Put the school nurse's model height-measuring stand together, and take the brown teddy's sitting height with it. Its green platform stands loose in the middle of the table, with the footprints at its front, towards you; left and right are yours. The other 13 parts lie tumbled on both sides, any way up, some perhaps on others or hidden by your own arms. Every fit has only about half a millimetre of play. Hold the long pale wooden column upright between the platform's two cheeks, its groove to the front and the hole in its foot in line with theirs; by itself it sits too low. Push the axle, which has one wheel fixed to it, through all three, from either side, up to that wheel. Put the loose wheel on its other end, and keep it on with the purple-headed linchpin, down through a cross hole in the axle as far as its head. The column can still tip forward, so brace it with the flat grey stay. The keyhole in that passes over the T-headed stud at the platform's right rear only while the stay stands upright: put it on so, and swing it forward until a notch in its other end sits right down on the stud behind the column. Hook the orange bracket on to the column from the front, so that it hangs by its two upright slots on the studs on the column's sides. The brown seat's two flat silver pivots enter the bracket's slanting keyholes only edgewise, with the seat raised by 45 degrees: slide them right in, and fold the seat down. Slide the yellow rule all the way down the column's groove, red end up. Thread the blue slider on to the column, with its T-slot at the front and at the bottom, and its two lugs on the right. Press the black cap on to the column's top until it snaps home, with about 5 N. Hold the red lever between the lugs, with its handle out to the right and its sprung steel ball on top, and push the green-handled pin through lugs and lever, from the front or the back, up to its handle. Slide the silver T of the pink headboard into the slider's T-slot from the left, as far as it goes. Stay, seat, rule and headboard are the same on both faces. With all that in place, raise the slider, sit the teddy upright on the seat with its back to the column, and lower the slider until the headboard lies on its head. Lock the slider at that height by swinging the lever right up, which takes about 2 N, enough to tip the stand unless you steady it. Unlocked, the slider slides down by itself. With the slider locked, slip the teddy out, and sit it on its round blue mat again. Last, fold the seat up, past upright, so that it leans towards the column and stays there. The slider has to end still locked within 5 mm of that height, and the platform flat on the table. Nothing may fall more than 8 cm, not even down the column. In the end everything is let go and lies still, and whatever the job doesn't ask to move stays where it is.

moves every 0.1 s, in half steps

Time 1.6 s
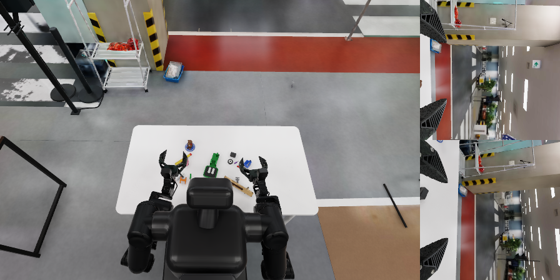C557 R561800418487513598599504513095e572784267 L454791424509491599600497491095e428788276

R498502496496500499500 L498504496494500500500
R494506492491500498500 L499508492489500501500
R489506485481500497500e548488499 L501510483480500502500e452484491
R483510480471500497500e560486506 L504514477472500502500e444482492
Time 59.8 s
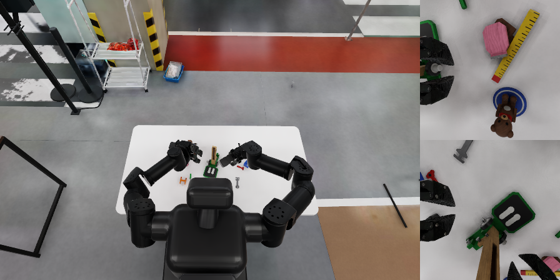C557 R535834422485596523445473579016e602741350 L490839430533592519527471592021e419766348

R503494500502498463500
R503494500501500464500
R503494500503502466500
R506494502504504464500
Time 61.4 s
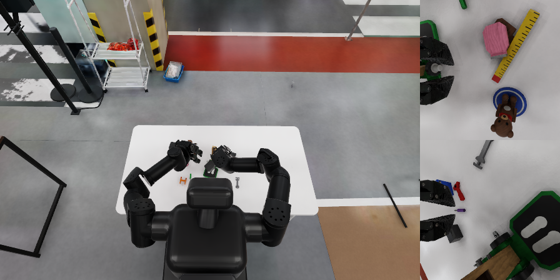C557 R543838424542587527447499585016e575744363 L490839430533592519527471592021e419766348

R502516501e496520492
R503514497
R503504500
hold
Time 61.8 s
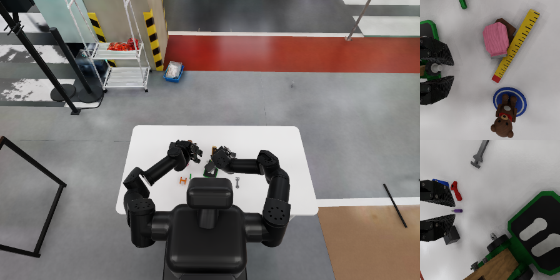C557 R544840424542587526447500585016e575746362 L490839430533592519527471592021e419766348

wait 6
R503510503
R505520504
R503516503
R500514500
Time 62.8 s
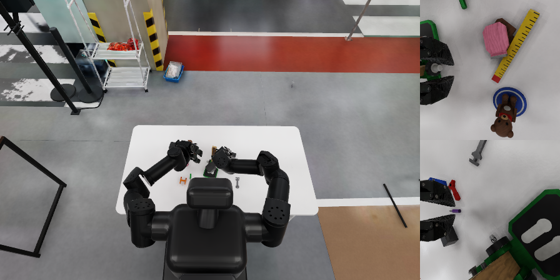C557 R545842425542587526447500585016e574747361 L490839430533592519527471592021e419766348

R500512503
R502516501
R499510502
R499508502
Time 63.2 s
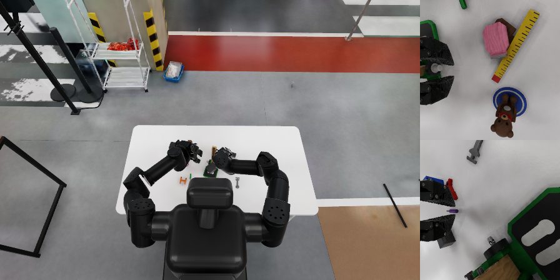C557 R545844425542587526447500585016e574748361 L490839430533592519527471592021e419766348

R500508503
R502510501
R502510501
R499506502
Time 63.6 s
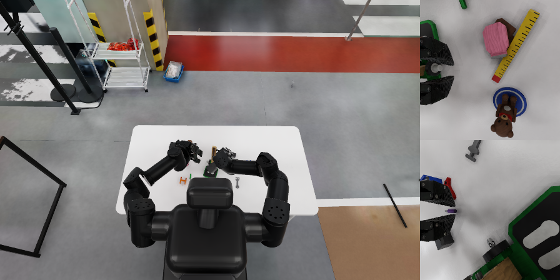C557 R546846426542587526447500585016e574749361 L490839430533592519527471592021e419766348

hold
R494500500500498500484
R496500499500498500484
R497500500500500500490
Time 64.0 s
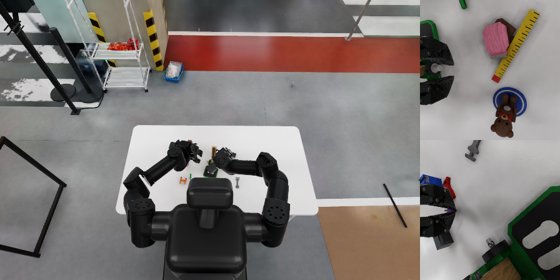C557 R546846425542587526447500585007e574749361 L490839430533592519527471592021e419766348

R497500500500500500494
R499500502500500500494
R500500500500500500494
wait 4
R503486503 L495492496506502500500
R506472502 L492486491510504498500
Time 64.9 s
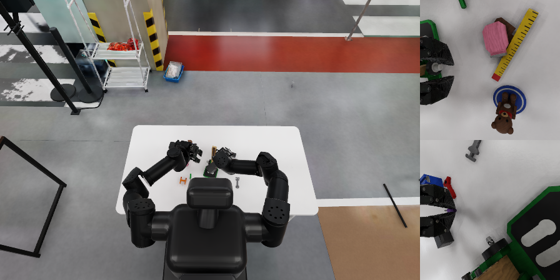C557 R546845426542587526446500584007e574748361 L489838430534592521527469591021e417766347

R505456504499498504494 L487470481518506497500
R500448503499496507494 L485454477527510496500
R493462502500494518494 L499458473531514494500
R486482498501490527494 L513470469532514493500
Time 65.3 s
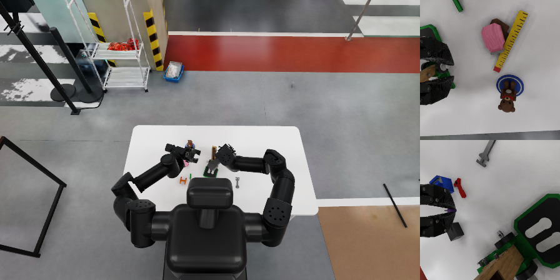C557 R544838426535590527444497583007e581743361 L487830428537586535531453582021e407766340

R490490497501490533494 L531488463531516492500
R488494495500490537494 L539502463531516492500
R491492495500492537494 L543508461529518493500
R493490496502494535494 L542508459528518492500
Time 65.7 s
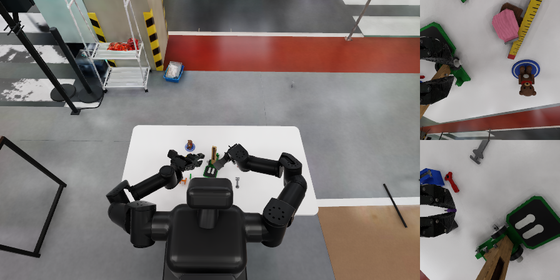C557 R540836425506595530440479577007e596742354 L495828422548571552536430562021e401768331

R490490497503498537494 L541504464528520492500e490516463
R491492498502500538494 L539506463526520491500e493514465
R491492498500502537494 L538506467526520491500
R494492500502504535494 L533510467525522492500
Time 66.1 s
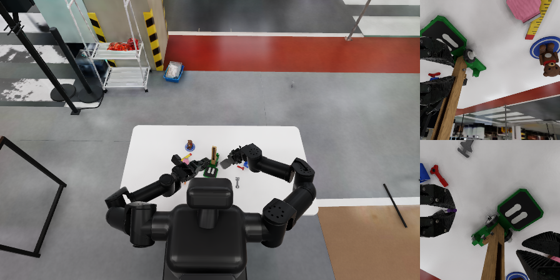C557 R536834424479593531447462576007e606743347 L504826416561555558538416539021e399770326

R492492501503506537494 L534508469522526495500
R497494500502508535494 L533506473521526497500
R497494500500512534494 L536500476523528498500
R496494502499514536494e520520464 L537502474520530501500
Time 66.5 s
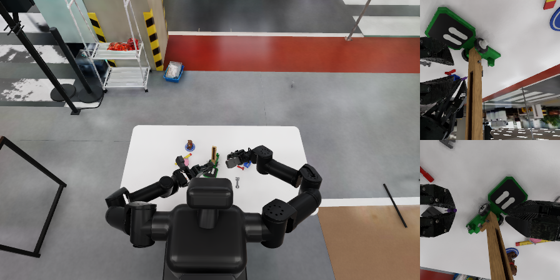C557 R532832424457584534464449578007e611744340 L512826411573543552542410516021e399770326

R493496499497514534494e515522466 L539504475518530507500
R496496499496518533494 L538502477517530511500
R493494499494518532494 L537500474513528516500
R493494499493518530494 L536498476510526522500
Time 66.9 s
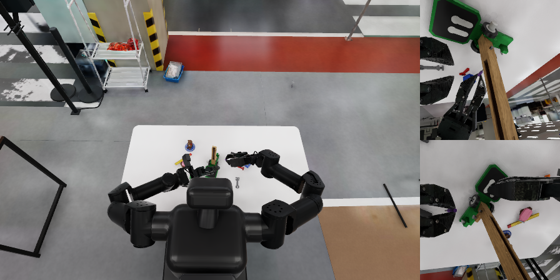C557 R529831424442572538486446583007e613748335 L519827406579546541552414497021e402768332

R492496501490520528494 L539498475509524526500
R490496499487522528494 L542494475511522527500
R487494500482520527494 L553502474511518530500e540506531
R487494497479518525494 L563512472510516532500e555514531
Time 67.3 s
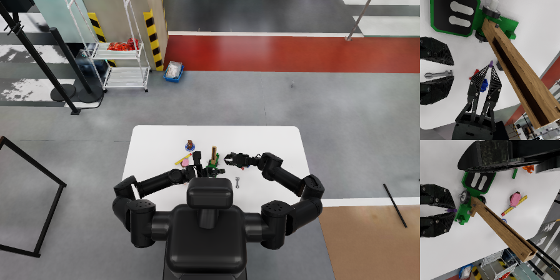C557 R526830423434564539509455589007e613751333 L528829401572561534568429483021e408768339

R487494500480514520494 L570520473508512525500
R490496499482512516494 L565530482506510521500
R492496501483510514494 L555536484505508519500
R494496500491504508494 L532520490504504511500
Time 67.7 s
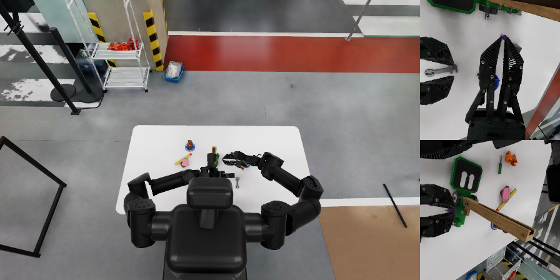C557 R524829423430561536521469593007e612752333 L540834397565569533576440476021e420770344

R494496500485506508494 L522516492504502508500
R487492500475508518494 L522522495504502511500
R492492504484506513494 L521512491500502506500
R493494505484504513494 L505506497
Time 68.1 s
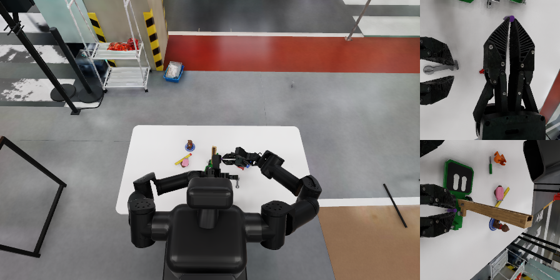C557 R522828422426559531527484595007e610754334 L544836396562571534579444474021e425771345

R487494500475504518494 L497504500
R486492501472504521494
R485490503474502522494
R492502504483502514494
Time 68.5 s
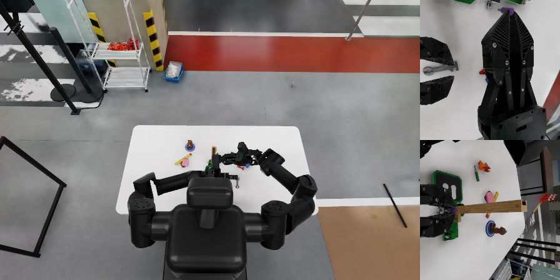C557 R519827422418553522529506596007e606756336 L543837397561571534579444474021e425771345

R496510505491502508494
R496512502494500508494e482520500
R497514500e484518497
R499514502
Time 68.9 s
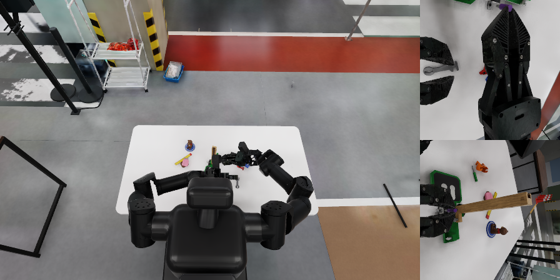C557 R518830422416551520529511595007e603759337 L543837397561571534579444474021e425771345

R500514500
R500508500
hold
hold
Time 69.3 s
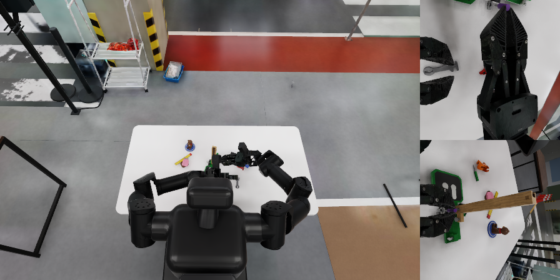C557 R518831422416551520529511595007e602760337 L543837397561571534579444474021e425771345

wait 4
R501504498508500496494
R504510495517500496494
R504510493511500496494
R502516488508500496494
